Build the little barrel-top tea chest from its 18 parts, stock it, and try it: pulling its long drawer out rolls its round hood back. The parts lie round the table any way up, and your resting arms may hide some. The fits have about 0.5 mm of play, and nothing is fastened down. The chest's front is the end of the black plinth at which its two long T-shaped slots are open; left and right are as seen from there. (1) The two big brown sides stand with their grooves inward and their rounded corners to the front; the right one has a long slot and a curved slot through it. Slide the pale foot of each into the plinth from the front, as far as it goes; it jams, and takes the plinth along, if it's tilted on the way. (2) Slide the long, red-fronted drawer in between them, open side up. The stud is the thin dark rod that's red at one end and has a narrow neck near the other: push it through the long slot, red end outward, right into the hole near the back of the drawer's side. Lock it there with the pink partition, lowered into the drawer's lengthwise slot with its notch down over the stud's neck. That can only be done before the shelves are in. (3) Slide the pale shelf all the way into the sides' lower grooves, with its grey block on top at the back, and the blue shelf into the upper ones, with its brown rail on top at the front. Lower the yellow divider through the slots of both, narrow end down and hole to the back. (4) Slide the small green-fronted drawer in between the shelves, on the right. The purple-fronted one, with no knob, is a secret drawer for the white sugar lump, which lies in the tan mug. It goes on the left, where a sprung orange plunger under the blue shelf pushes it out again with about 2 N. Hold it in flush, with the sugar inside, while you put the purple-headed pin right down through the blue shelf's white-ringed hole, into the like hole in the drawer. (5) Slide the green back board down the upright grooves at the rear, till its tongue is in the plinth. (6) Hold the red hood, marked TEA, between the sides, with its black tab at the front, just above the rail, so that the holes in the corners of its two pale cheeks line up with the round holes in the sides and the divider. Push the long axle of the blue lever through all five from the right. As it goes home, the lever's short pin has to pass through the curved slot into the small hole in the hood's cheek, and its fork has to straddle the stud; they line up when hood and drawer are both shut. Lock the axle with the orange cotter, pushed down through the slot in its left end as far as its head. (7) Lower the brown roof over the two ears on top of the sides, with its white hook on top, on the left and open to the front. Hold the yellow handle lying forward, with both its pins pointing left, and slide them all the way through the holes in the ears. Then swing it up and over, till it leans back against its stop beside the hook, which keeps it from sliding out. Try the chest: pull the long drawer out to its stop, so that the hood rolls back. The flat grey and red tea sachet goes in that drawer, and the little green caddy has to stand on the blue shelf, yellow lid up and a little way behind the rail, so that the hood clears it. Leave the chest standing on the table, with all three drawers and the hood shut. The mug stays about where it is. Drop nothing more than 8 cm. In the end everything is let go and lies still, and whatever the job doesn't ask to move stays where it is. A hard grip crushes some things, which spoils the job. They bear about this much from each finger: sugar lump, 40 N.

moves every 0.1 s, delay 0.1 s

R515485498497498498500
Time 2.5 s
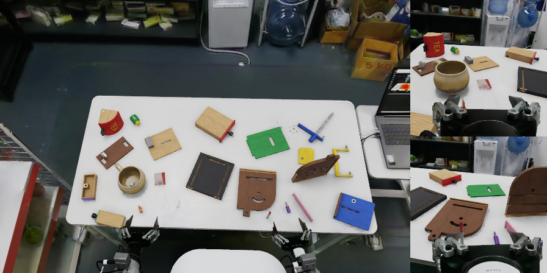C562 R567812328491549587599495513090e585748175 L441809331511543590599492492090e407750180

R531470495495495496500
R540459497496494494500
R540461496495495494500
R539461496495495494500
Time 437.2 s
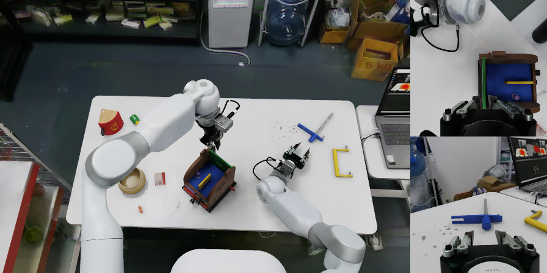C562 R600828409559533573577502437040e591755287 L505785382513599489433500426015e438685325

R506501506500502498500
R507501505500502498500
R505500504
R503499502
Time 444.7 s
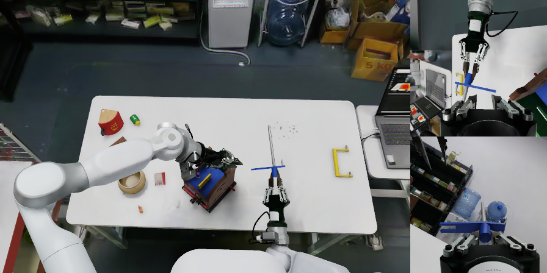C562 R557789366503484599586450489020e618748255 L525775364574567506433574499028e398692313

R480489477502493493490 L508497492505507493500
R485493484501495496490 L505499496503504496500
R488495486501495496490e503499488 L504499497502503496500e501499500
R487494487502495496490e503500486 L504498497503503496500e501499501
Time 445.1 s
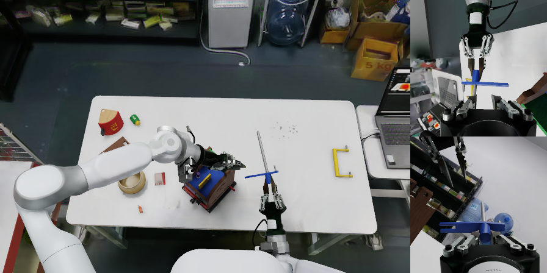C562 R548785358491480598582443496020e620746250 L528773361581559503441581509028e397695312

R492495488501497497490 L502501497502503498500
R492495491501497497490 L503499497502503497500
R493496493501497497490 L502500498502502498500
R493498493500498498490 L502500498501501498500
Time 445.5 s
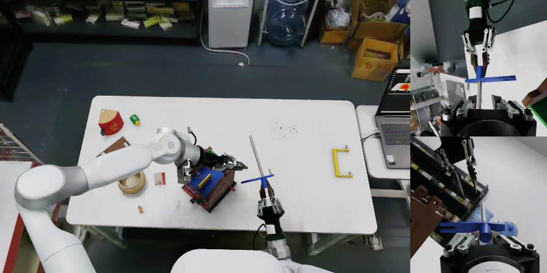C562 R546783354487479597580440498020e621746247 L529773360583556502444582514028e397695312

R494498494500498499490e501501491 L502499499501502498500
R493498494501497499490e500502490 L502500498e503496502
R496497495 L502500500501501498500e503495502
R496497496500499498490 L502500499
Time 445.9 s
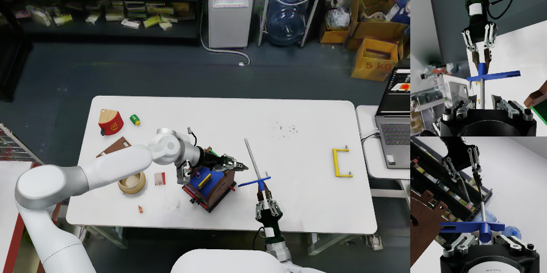C562 R543782351483479596578438500020e621746245 L530772359585553500447583517028e397695312

R497498497
hold
hold
hold
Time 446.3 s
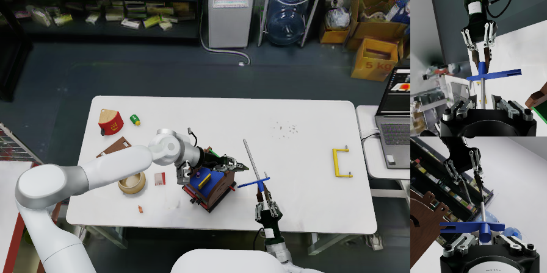C562 R542782351482479596577437501020e621745244 L530772359585553500447583517028e398695313

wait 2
L508505499500501500500
L516510499
L513509498
L510508498499501500500
L511508500
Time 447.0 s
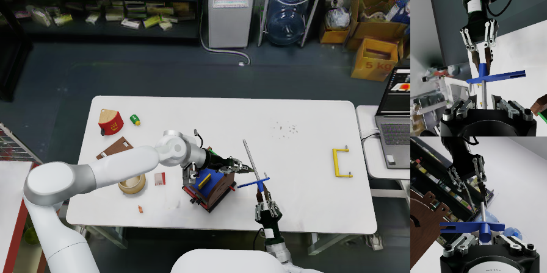C562 R542782351482479596577437501020e621745244 L535775359584554499447583518028e402696315

L512508498e513499508
L509505498499501499500e511497506
L505505499
L505505501
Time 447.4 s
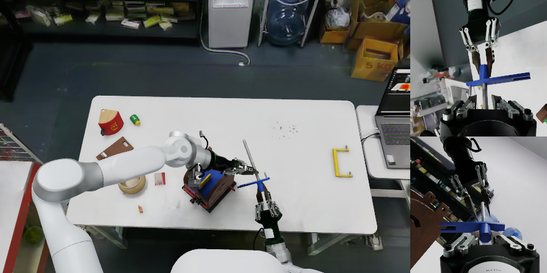C562 R542782351482479596577437501020e621745244 L539777358585553498448584518028e406696317

L505504500
L505505499
L506505499499500500500
L505504498e508497504
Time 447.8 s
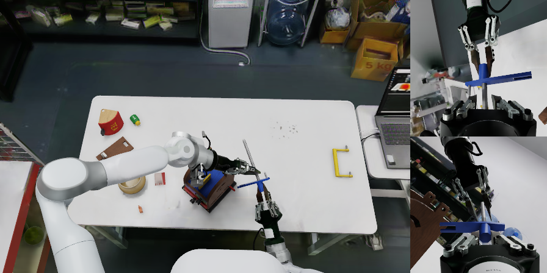C562 R542782351482479596577437501020e621745244 L541779358585553498448584518028e408696318

L503502499e506496503
hold
L500500501500500500473
L500500500499500500473
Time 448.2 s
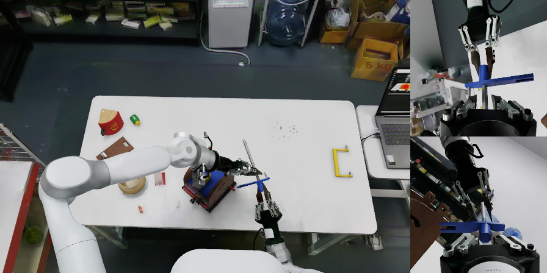C562 R542782351482479596577437501020e621745244 L542779357585553497448584517022e409696319

L500500500499500500484
L500499500500500500492
L500499500500500500492
L500500500500500500492
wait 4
R500500501500500500514
R500500501500500500514
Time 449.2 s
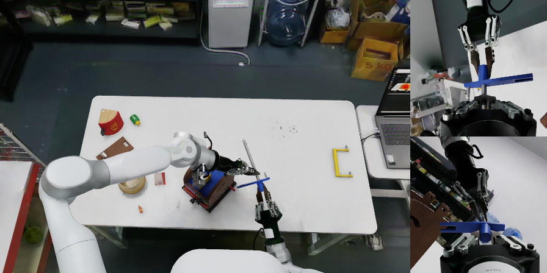C562 R542782351482479596577437501021e621745244 L542780358585553497448584517010e410696319

R501500500500500500512
hold
hold
hold
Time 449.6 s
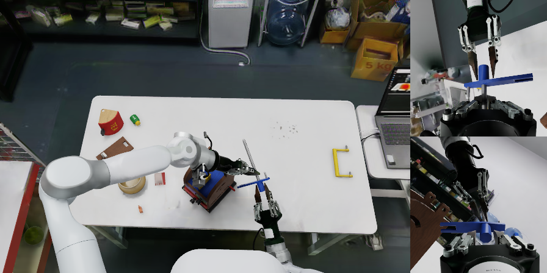C562 R542782351482479596577437501032e622745244 L542780358585553497448584517010e410696319

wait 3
R502502491
R504504483
R502506481
R500503488
R500502491e500502488
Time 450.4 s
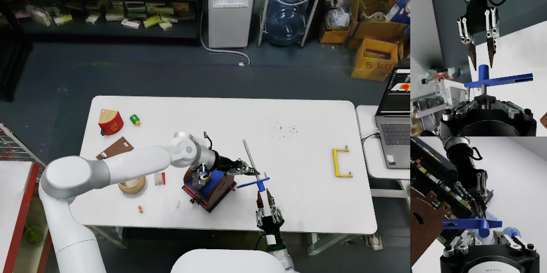C562 R544783345482479596577436501032e622744241 L542780358585553497448584517010e410696319

R501502490e500502486
R502502490
R501501492
R501500493
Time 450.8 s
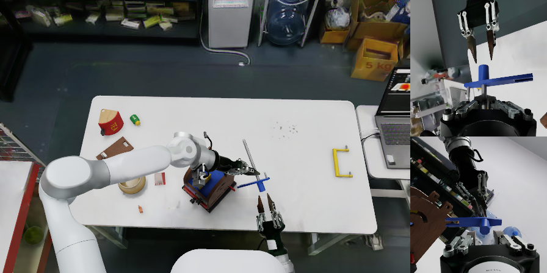C562 R544784341482479596577437501032e622744238 L542780358585553497448584517010e410696319

R501501493
R500502492e499502489
R499501493e499503488
R500500497
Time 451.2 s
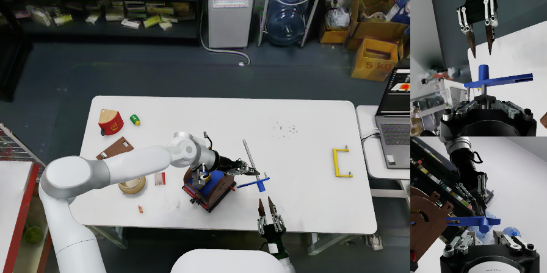C562 R545785339482479596577436501032e623744236 L542780358585553497448584517010e410696319

R498499500
R498499500
R498499500
hold
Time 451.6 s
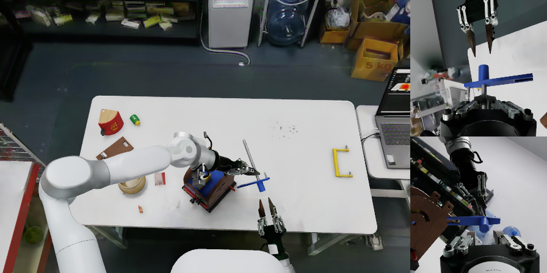C562 R545785339482479596577436501032e622745235 L542780358585553497448584517010e409696319

hold
R486505497499496502500 L487493500501499499492
R474511493498492504500 L474485500501499497492
R469514492497490505500 L466481503501498496492
R481510495498494502500 L478489502
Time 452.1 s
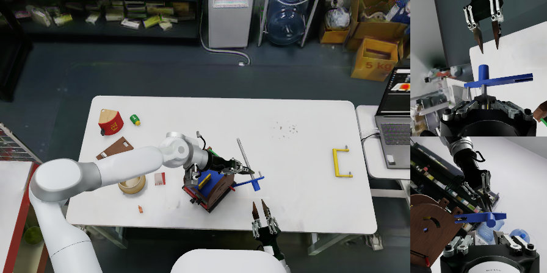C562 R538787337476480595580440508032e621747235 L535776358586551498450585517010e404694316

R480507497499494502500e495508497 L479489500501499498492
R471507496498491503500e493510498 L474485498501499497492e480487485
R469508496498491504500 L466483502501497497492e476485481
R481505498499494503500 L478489501
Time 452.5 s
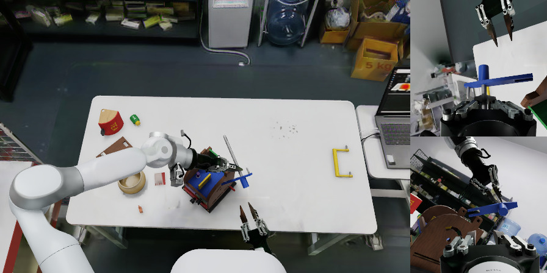C562 R527790335465481592581444519032e618750235 L525770358588548501453587517010e395691310

R479503500499494502500 L479489500501499498492
R471502501499492502500 L473486499502499497492
R466500502500490503500 L465484502502497496492
R479501502500494502500 L478489501501498497492e488490487
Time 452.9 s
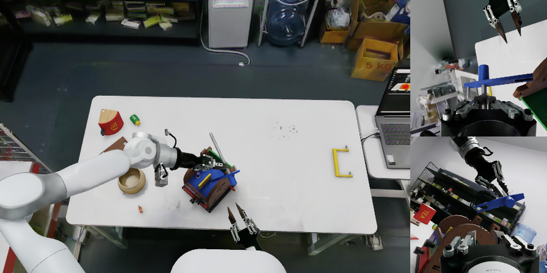C562 R514791335455481587580448530032e615754238 L512765359590544504456588518010e386688303

R480499505500494502500 L479490500500499498492e490489488
R471498507500491502500 L472488500501499497492
R468495510500491503500e488512509 L465486503502497496492
R480497507500495502500e492508504 L477492501501498498492
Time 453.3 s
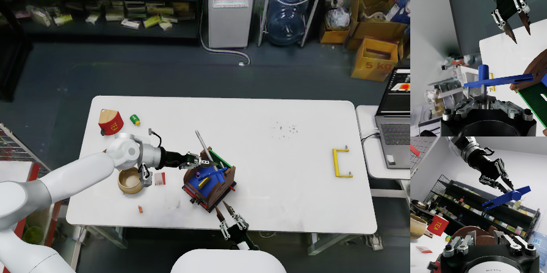C562 R502790337445479581578451540032e612757242 L501760359592540507460590518010e380686296

R483495509501495501500 L478492500501498497492e491493487
R475495512501493501500 L471490500502498495492e488494483
R470491514501492502500 L462493503502496496492
R480495509500494502500 L475496503501497497492
